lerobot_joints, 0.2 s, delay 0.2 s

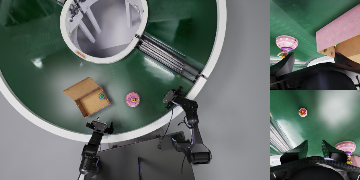R joints -10 91 -58 27 48 -70, 342 -303 104, 37 25 -89, -66 74 -7, 34. L joints -28 74 -51 -4 38 4, 280 128 156, 58 -29 -76, 50 87 4, 80. Camera 380 -85 1189, 4 -2 -100, -26 -97 1
{"right_j1.pos": -9.9, "right_j2.pos": 90.8, "right_j3.pos": -57.5, "right_j4.pos": 26.7, "right_j5.pos": 48.2, "right_j6.pos": -70.5, "right_grip.pos": 40, "left_j1.pos": -28.3, "left_j2.pos": 74.3, "left_j3.pos": -51.4, "left_j4.pos": -4.3, "left_j5.pos": 38.0, "left_j6.pos": 4.3, "left_grip.pos": 94}

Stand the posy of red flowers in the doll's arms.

{"right_j1.pos": -17.8, "right_j2.pos": 96.2, "right_j3.pos": -60.8, "right_j4.pos": 23.6, "right_j5.pos": 55.4, "right_j6.pos": -79.3, "right_grip.pos": 42, "left_j1.pos": -28.3, "left_j2.pos": 74.3, "left_j3.pos": -51.4, "left_j4.pos": -4.3, "left_j5.pos": 38.0, "left_j6.pos": 4.3, "left_grip.pos": 94}
